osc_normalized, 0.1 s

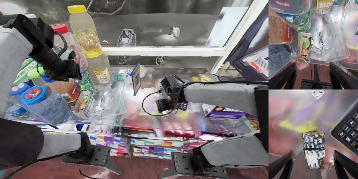R 267 -137 44, 34 9 -94, 29 -96 2, 74. L 245 316 275, 39 6 -92, 17 -99 0, 59. Camera -81 -4 559, 68 9 -72, 8 -100 -4

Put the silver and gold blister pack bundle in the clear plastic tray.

[-0.002, 0.000, -0.010, -0.003, 0.003, 0.004, -0.52, 0.000, 0.000, 0.000, 0.000, 0.000, 0.000, -0.22]
